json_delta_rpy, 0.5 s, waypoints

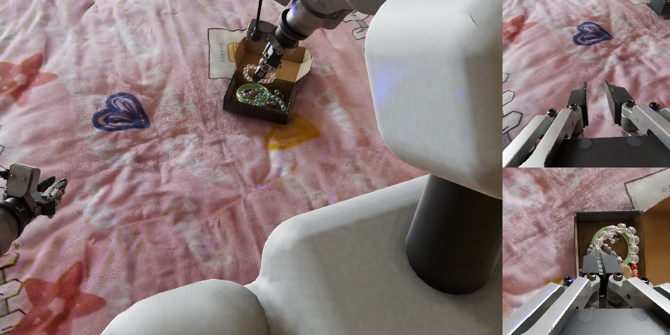R 647 -53 95, 17 39 -90, 81 -57 -9, 3. L 498 387 134, 68 -39 -62, -51 -86 0, 19. Camera -133 220 1021, 51 -17 -84, -33 -94 -1

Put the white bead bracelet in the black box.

{"right": {"position": {"x": 24.2, "y": 7.6, "z": -25.1}, "rotation": {"roll": 0.8, "pitch": 0.3, "yaw": -3.2}, "grip": 0.00}, "left": {"position": {"x": 0.2, "y": -0.2, "z": 0.1}, "grip": 0.21}}
